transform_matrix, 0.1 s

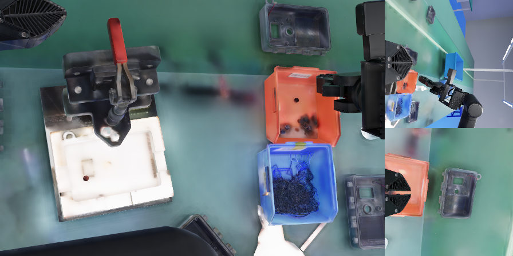R 363 -476 139, 36 -15 -92, 7 -98 19, 6. L 347 -16 380, 22 -95 -21, -97 -23 0, 0. Camera 147 -3 866, 17 -29 -94, -6 -96 28
right matrix: 0.929 0.068 0.363 0.363 0.132 -0.979 -0.153 -0.476 0.345 0.190 -0.919 0.139; gripper: 0.006
left matrix: 0.050 -0.974 0.221 0.347 -0.203 -0.226 -0.953 -0.016 0.978 0.002 -0.209 0.380; gripper: 0.000

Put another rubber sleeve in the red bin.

right matrix: 0.930 0.067 0.360 0.363 0.129 -0.980 -0.153 -0.477 0.343 0.189 -0.920 0.133; gripper: 0.000
left matrix: 0.050 -0.974 0.220 0.347 -0.203 -0.226 -0.953 -0.016 0.978 0.002 -0.209 0.380
